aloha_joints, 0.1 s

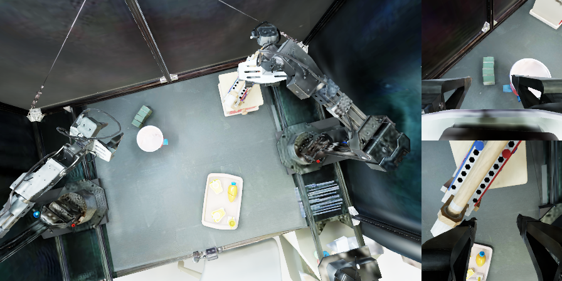R joints -54 -13 1 1 96 49, 238 -279 306, 8 6 -100, -20 -98 -8, 39. L joints 40 -28 44 5 31 -5, 230 213 209, 46 -51 -72, -75 -67 -1, 58. Camera 41 -83 1002, 9 -3 -100, -25 -97 0
[0.696, -0.497, 0.761, 0.079, 0.534, -0.084, 0.96, -0.940, -0.224, 0.018, 0.020, 1.668, 0.854, 0.65]

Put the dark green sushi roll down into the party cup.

[0.720, -0.438, 0.875, 0.235, 0.208, -0.236, 0.97, -0.880, -0.295, 0.102, 0.023, 1.640, 0.712, 0.66]
